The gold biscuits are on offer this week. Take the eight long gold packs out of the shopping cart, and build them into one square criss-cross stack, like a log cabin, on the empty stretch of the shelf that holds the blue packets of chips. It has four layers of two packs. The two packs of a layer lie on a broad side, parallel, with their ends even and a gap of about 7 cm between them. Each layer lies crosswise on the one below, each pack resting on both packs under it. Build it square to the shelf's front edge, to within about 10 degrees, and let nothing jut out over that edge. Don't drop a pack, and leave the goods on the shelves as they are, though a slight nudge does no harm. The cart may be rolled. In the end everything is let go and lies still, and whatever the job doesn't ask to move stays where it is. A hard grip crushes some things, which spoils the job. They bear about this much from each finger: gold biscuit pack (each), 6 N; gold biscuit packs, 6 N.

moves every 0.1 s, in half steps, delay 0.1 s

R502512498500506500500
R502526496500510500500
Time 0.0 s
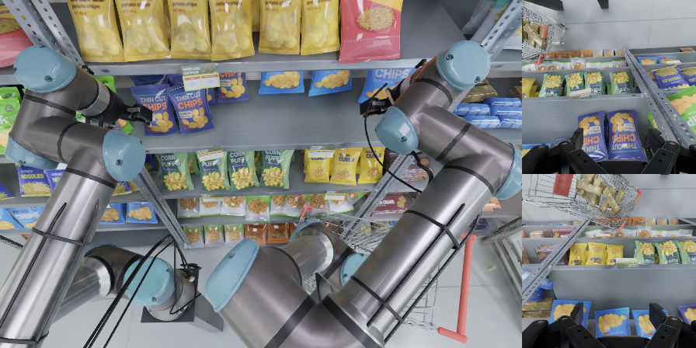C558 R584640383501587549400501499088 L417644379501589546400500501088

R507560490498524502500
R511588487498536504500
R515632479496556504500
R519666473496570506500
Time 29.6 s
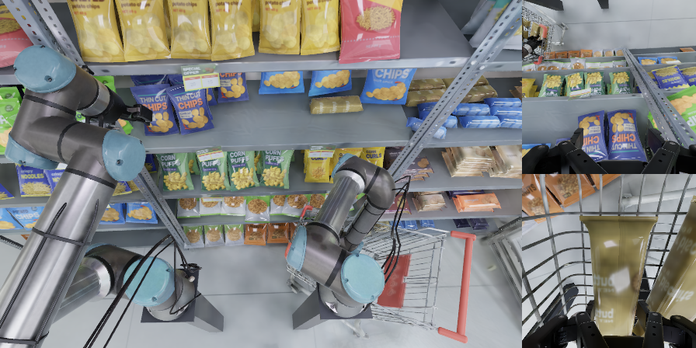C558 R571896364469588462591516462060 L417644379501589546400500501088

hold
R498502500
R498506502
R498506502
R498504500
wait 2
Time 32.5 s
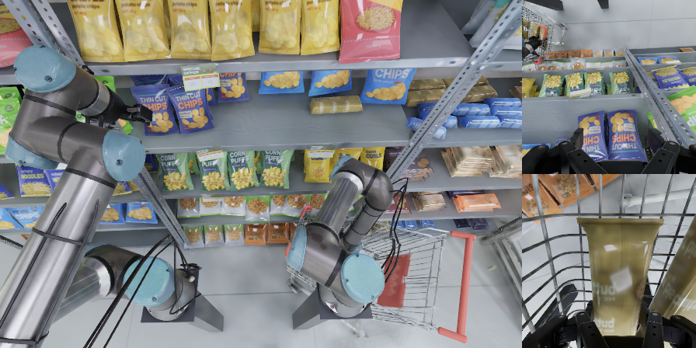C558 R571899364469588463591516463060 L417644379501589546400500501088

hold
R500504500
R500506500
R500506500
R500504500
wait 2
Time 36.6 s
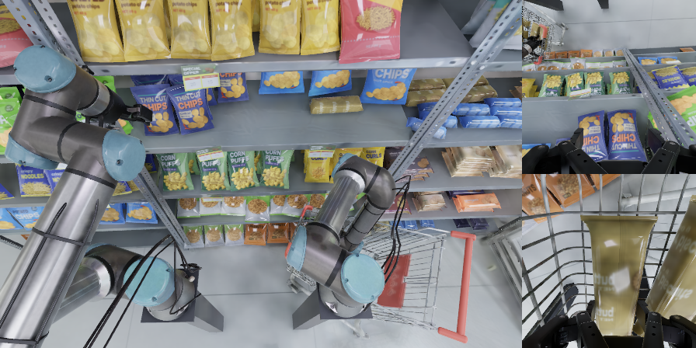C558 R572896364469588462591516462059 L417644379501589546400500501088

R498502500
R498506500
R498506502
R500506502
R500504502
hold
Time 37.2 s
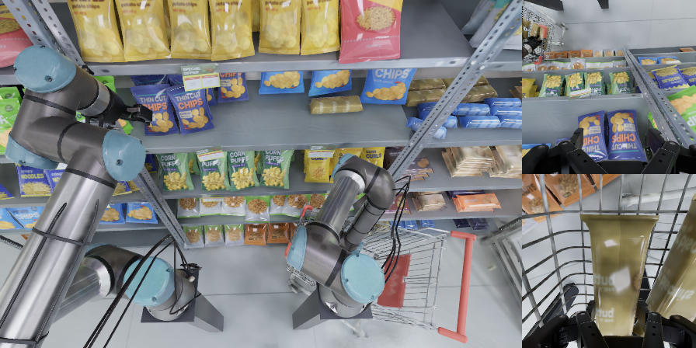C558 R571896364469587462591516462059 L417644379501589546400500501088

hold
R500506502
R498512504
R498512502
R498510502
R500506502
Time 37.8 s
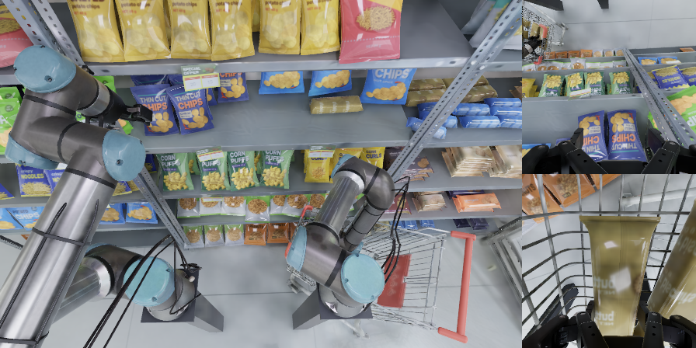C558 R571898364469587462591516462059 L417644379501589546400500501088

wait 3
R500502500
R500504500
R500504500
hold
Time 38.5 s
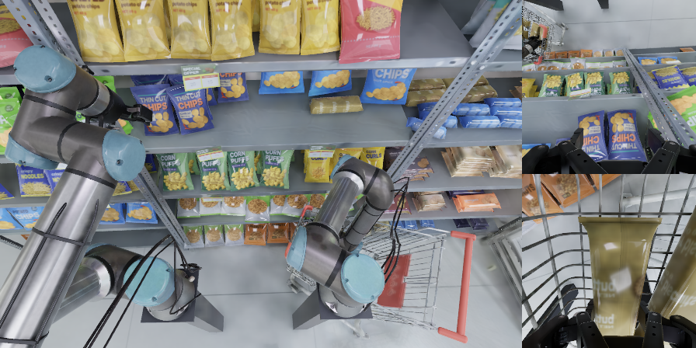C558 R571898364469587462591516462059 L417644379501589546400500501088

hold
hold
hold
R498502500
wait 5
R500494500
R500490500
R500488500
R500486500
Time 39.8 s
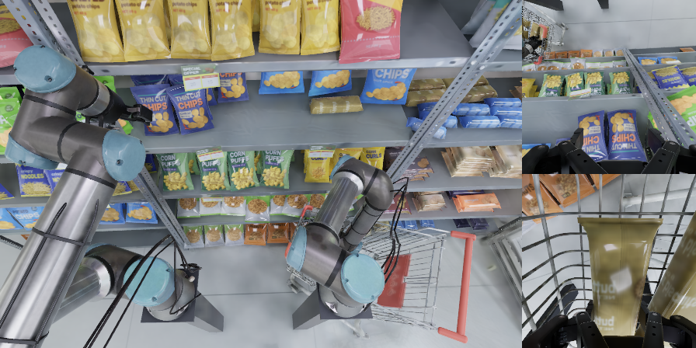C558 R571899364469587462591516462059 L417644379501589546400500501088

R502488504
R502490504
R502494504
R502496504
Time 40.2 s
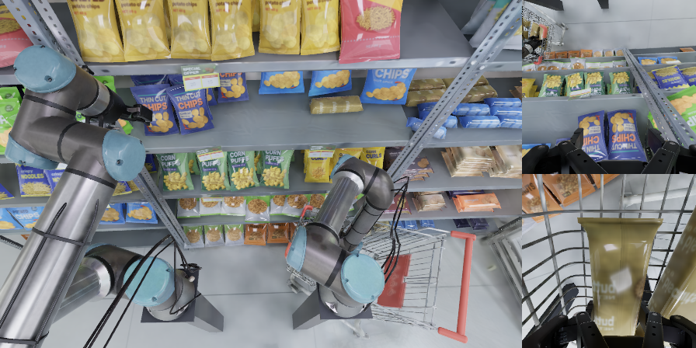C558 R571897364469587462591516462059 L417644379501589546400500501088

R502496504
hold
hold
hold
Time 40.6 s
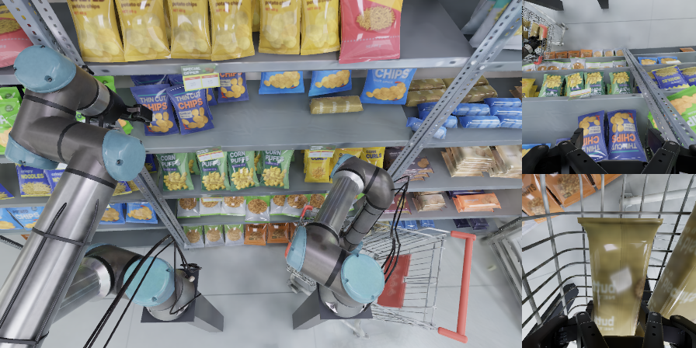C558 R571897364469587462591516462059 L417644379501589546400500501088

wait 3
R502496498
R502488498
R506470496
R508454494
R515420489
R519392485
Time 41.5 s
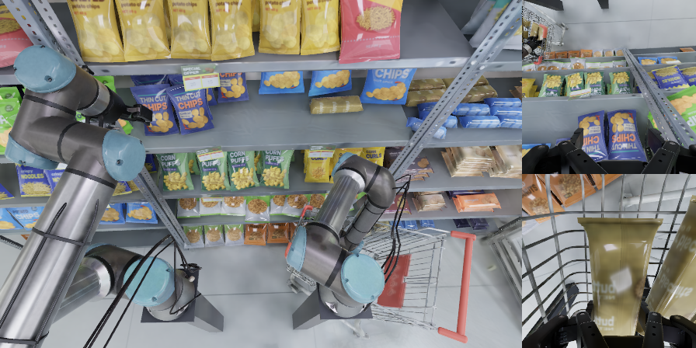C558 R571893364469587462591516462059 L417644379501589546400500501088

R525356477500498498500
R529328471500496498500
R534300468502492498500
R538280464502488498500
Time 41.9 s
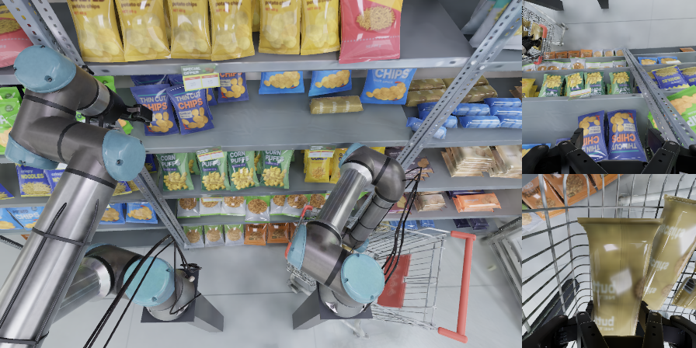C558 R574875361470588462592515463059 L417644379501589546400500501088

R538266468502478498500
R537258472502470496500
R535254482502458494500
R535252490502448492500
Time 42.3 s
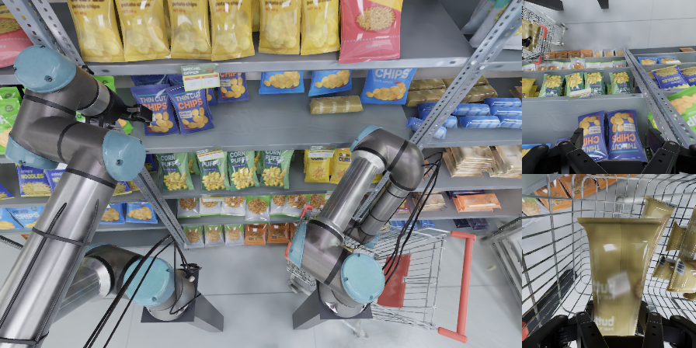C558 R579847358475588461595514472059 L417644379501589546400500501088

R530252500502438492500
R530250506503432490500
R527252511505426490500
R525252515505424488500
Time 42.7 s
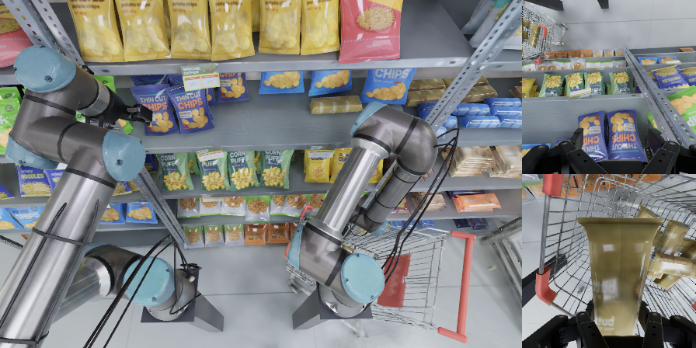C558 R584817359489590457599511498059 L417644379501589546400500501088

R523254523505420488500
R520256531503418488500
R516258541503416490500
R512262549501414490500
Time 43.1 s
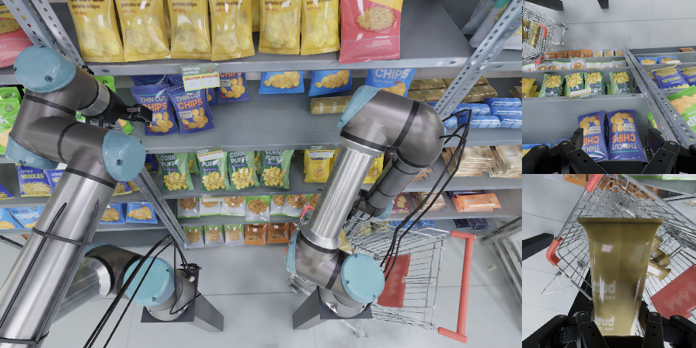C558 R587787363508591459595506531059 L417644379501589546400500501088

R507264556501412490500
R505266562499410490500
R502268570499408490500
R500268576499406490500
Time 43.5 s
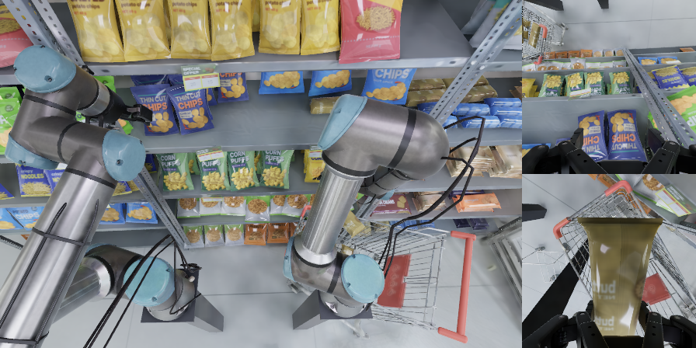C558 R588763369524590464580503559059 L417644379501589546400500501088

R498276586497406488500
R497284598497406486500
R494300616495406480500
R491314632493406476500
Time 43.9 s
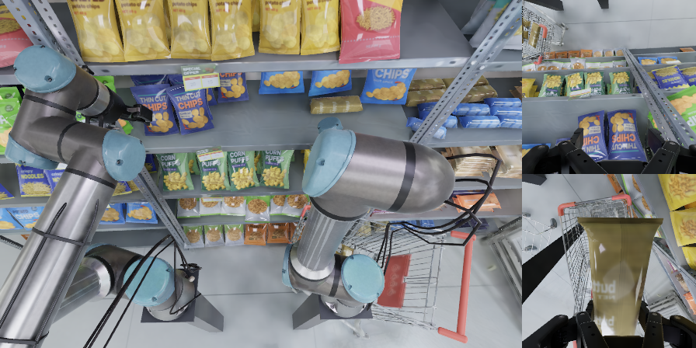C558 R588733381542588478547500588059 L417644379501589546400500501088

R488334652491410472500
R485350667492412468500
R485378677494424470500
R483402683493434472500
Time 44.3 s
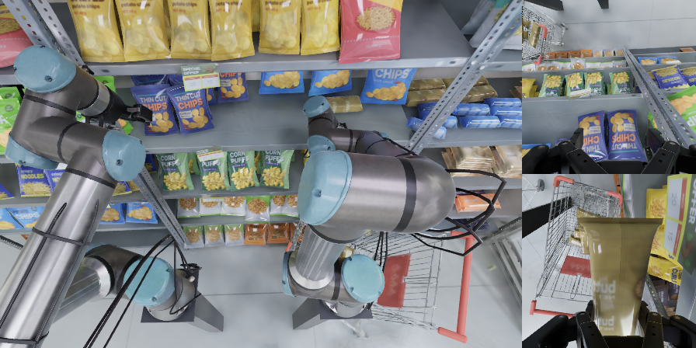C558 R586713399557582494511499599059 L417644379501589546400500501088

R485430677497452480500
R487454668497466486500
R494478648498484492500
R499496630500496498500
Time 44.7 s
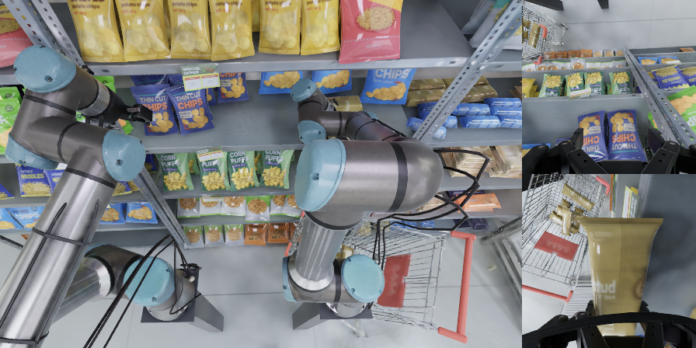C558 R585705420564577505492500600059 L417644379501589546400500501088

R503508602500504500500
R506514580500508500500
R509520557500508502500
R510522539500506502500
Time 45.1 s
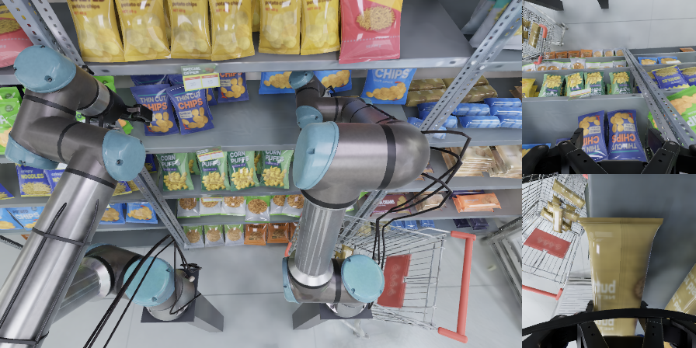C558 R585706432564577504493500600059 L417644379501589546400500501088

R513526525500504504500
R513528515500502506500
R514528509500502508500
R512526505500502508500
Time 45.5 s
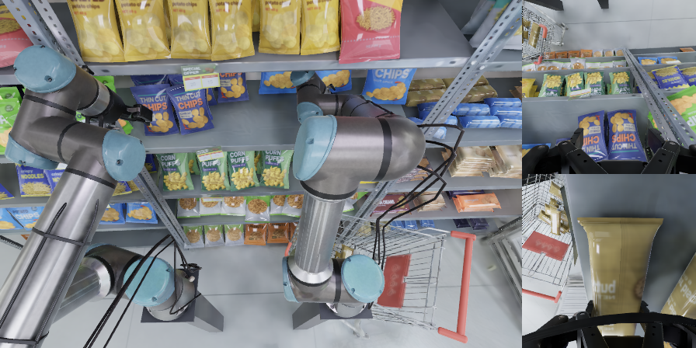C558 R586708435563578504495500600059 L417644379501589546400500501088

R510522503500500508500
R508518500
R506514500
R506510500
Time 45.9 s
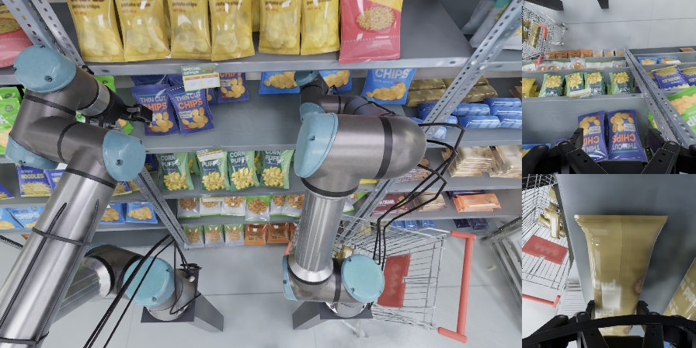C558 R587710436560580504495499600059 L417644379501589546400500501088

R504508500
R504506500
R502506498
R502504498
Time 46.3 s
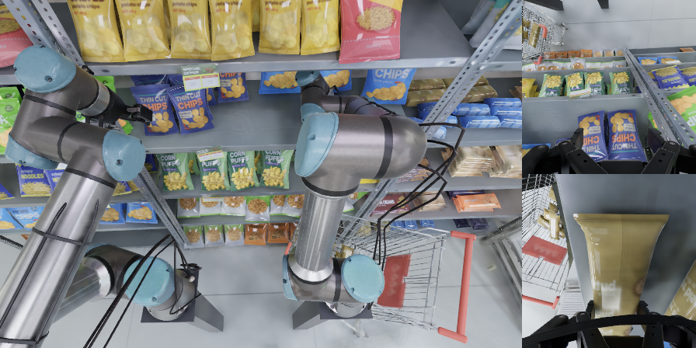C558 R587711436560580504495499600059 L417644379501589546400500501088

hold
hold
hold
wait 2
R500500500500500500511
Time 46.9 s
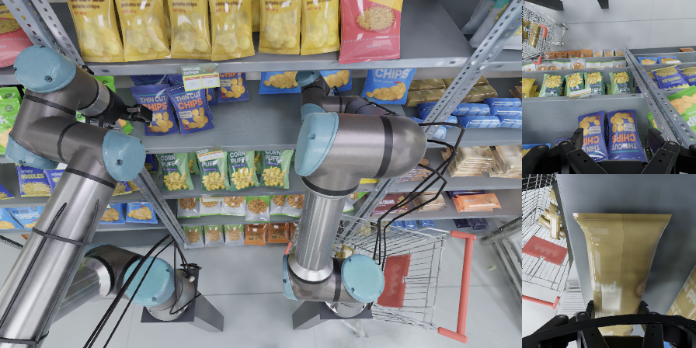C558 R588711435560580503495500600059 L417644379501589546400500501088

R500502500500500500511
R500500500500500500511
R500500500500500500511
R498496500500500498507
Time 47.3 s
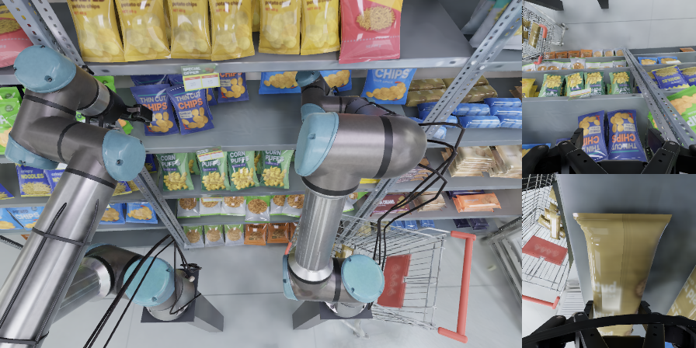C558 R588712435560580503495500600070 L417644379501589546400500501088

R496492500500500494500
R490486499501500488500
R484478501501500482500
R480470495501500476500
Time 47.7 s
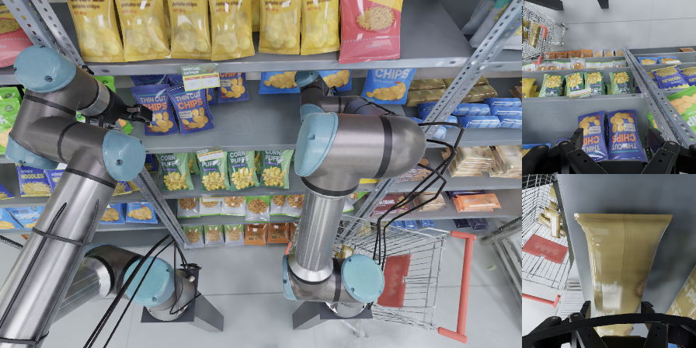C558 R587711435562578503495500600070 L417644379501589546400500501088

R476464491502500470500
R481460471501496472500
R486458455501490476500
R502462428501476486500
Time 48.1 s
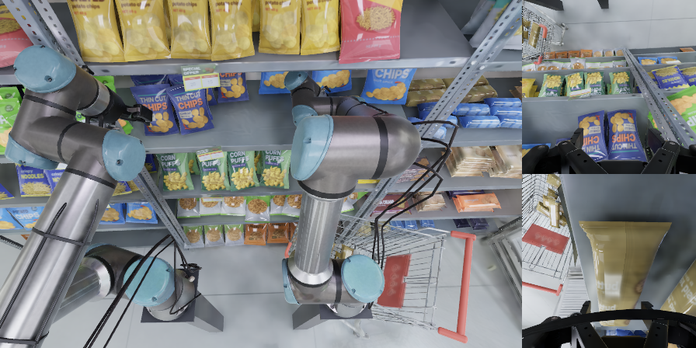C558 R585707433571570504494501600070 L417644379501589546400500501088

R515462409500462496500
R531482393495446510518
R544500384493432518518
R554536383489420525518
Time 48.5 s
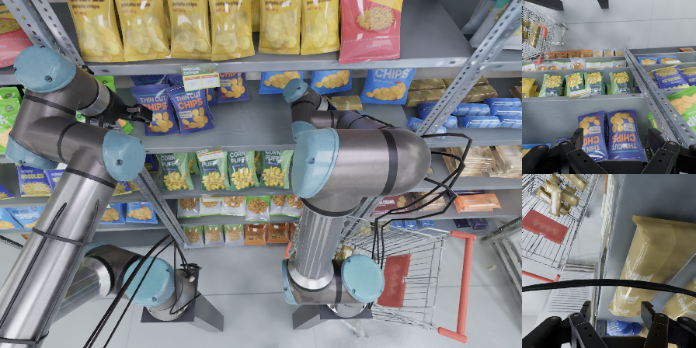C558 R587704422569571515477502597070 L417644379501589546400500501088

R558564387484412529518
R562600393480408533512
R561628397476406533500
R561650401476406533500
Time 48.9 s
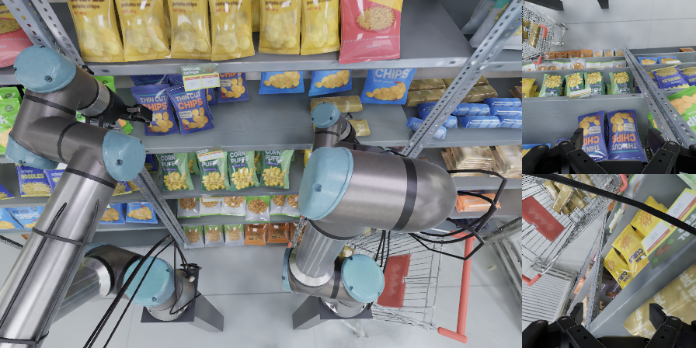C558 R595714408550581530444504583088 L417644379501589546400500501088

R559664405474404531500
R557674407477404525500
R555682407477404521500
R553688409481404515500
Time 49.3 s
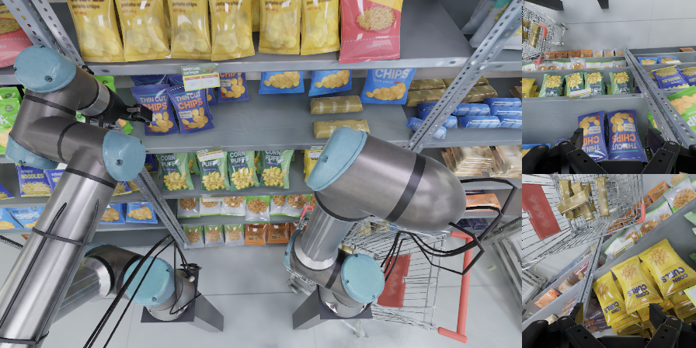C558 R602731398529589535419503558088 L417644379501589546400500501088

R551692408483404511500
R549696408486404507500
R549698408486402505500
R547698406488402503500
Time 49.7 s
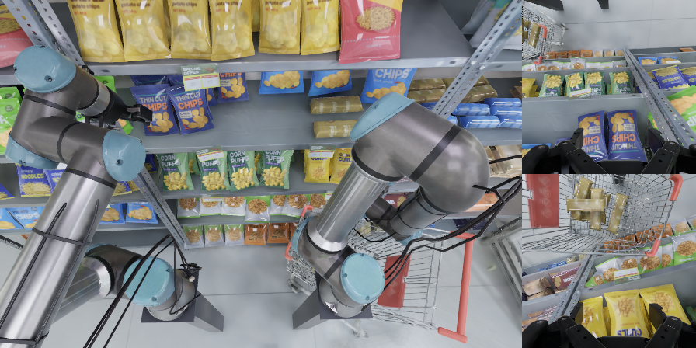C558 R609758386507594534401502516088 L417644379501589546400500501088

R545698404490402503500
R543698402494402504500
R543698400498402504500
R541696398504400504500
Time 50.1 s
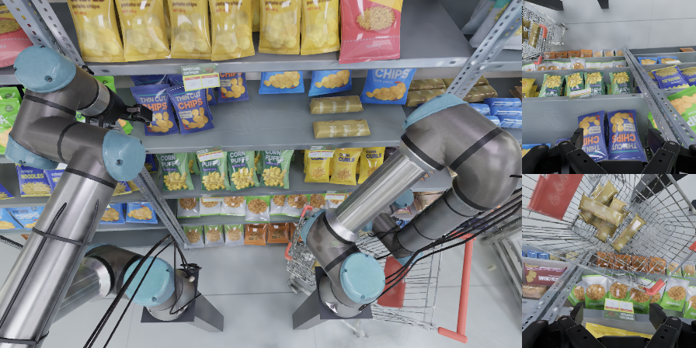C558 R615782374492595529403500475088 L417644379501589546400500501088

R539696394506400504500
R538694392508398506500
R536694390510398507500
R534692392510400507500
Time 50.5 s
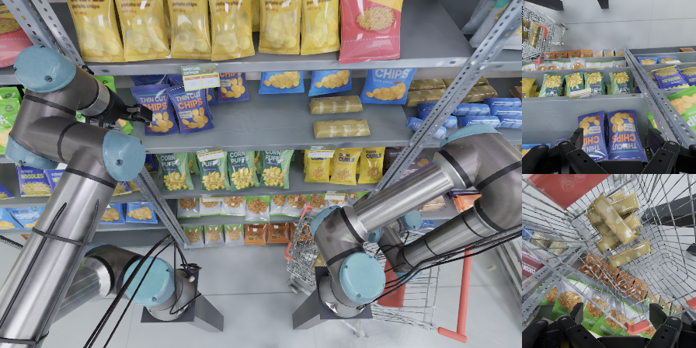C558 R619803363480595526419499442088 L417644379501589546400500501088

R533688394510402507500
R531668403510412507500
R526650413508422506500
R521618433506438504500
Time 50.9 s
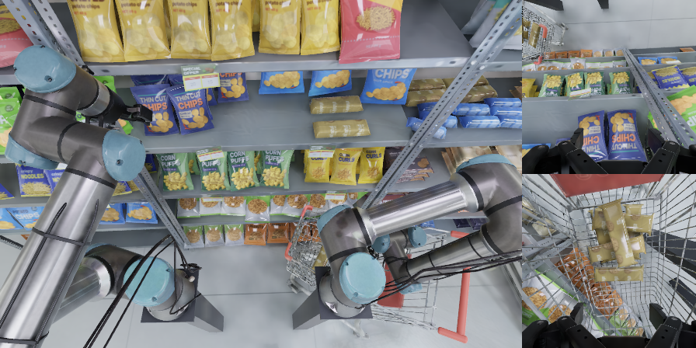C558 R624827349468593518452500412088 L417644379501589546400500501088

R517590449504454504500
R512558467502470502500
R507534480502482502500
R505518488502490500500
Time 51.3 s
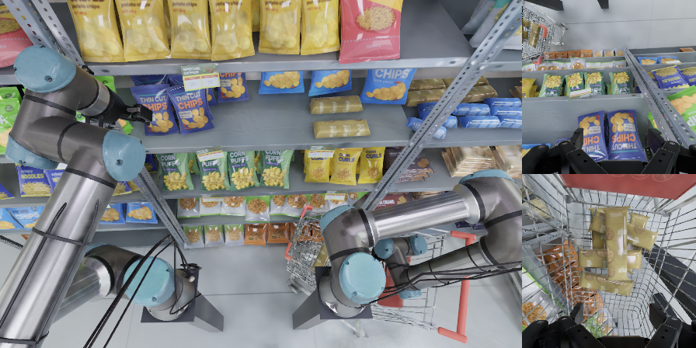C558 R626837343464592513469501405088 L417644379501589546400500501088

R502510494
R502504496
hold
hold
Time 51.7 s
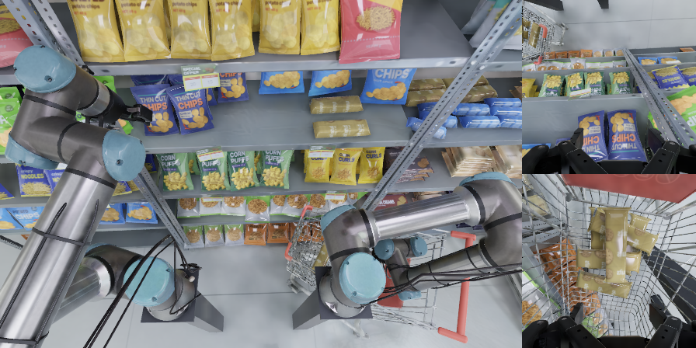C558 R626838343463592513471502404088 L417644379501589546400500501088

hold
hold
hold
hold
R504514498500500502489
